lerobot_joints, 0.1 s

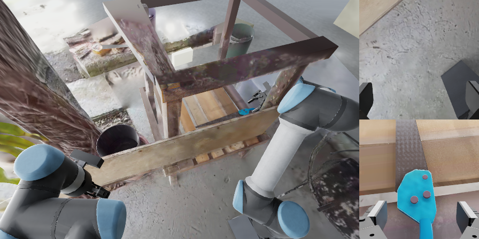R joints -231 -48 78 -89 -59 -139, 584 -605 61, 12 67 -73, 98 -17 0, 66. L joints -203 -118 117 -90 -90 17, 327 317 308, 1 0 -100, -64 -77 0, 85. Camera 95 100 941, 53 -22 -82, -37 -93 1
{"right_j1.pos": -230.6, "right_j2.pos": -48.0, "right_j3.pos": 78.1, "right_j4.pos": -88.8, "right_j5.pos": -58.9, "right_j6.pos": -139.2, "right_grip.pos": 78, "left_j1.pos": -202.9, "left_j2.pos": -117.6, "left_j3.pos": 116.8, "left_j4.pos": -89.8, "left_j5.pos": -90.1, "left_j6.pos": 17.3, "left_grip.pos": 100}

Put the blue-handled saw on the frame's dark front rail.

{"right_j1.pos": -230.0, "right_j2.pos": -48.5, "right_j3.pos": 82.3, "right_j4.pos": -93.2, "right_j5.pos": -58.5, "right_j6.pos": -137.9, "right_grip.pos": 78, "left_j1.pos": -202.9, "left_j2.pos": -117.6, "left_j3.pos": 116.8, "left_j4.pos": -89.8, "left_j5.pos": -90.1, "left_j6.pos": 17.3, "left_grip.pos": 100}
